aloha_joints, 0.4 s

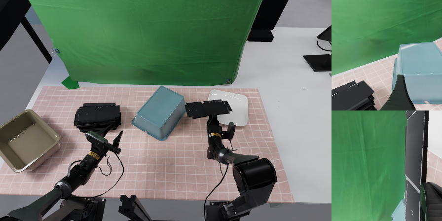R joints 16 92 -29 28 -47 72, 404 -257 146, 96 -7 -27, -28 -6 -96, 1. L joints -15 60 -11 15 -39 -2, 284 188 210, 91 -40 -11, -42 -90 -15, 51. Camera -101 -39 941, 56 1 -83, 2 -100 0
[-0.269, 1.041, -0.193, 0.267, -0.681, -0.042, 0.51, 0.275, 1.610, -0.510, 0.485, -0.817, 1.261, 0.01]

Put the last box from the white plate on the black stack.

[-0.864, 1.345, -0.377, -0.461, -0.810, -0.486, 0.50, 0.623, 1.514, -0.534, 0.895, -0.838, 0.987, 0.00]
